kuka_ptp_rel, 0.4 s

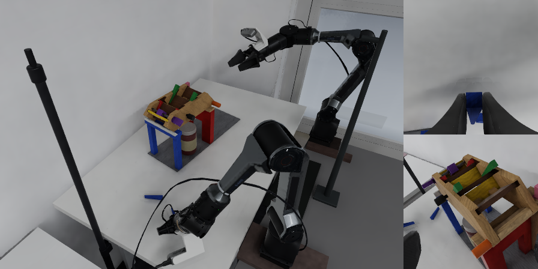R joints 3 75 -60 74 49 -69, 337 -116 319, 57 75 -34, 70 -66 -28, 88. L joints 43 98 -38 -60 43 -56, 280 385 34, 49 -34 -80, 57 82 0, 11. Camera -27 787 775, 38 -68 -63, -87 -49 0

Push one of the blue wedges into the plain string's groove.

R: GRIP(88.0)
L: PTP_REL {A1 0.04, A2 -0.20, A3 -0.03, A4 0.23, A5 0.16, A6 -0.27}
L: GRIP(0.0)
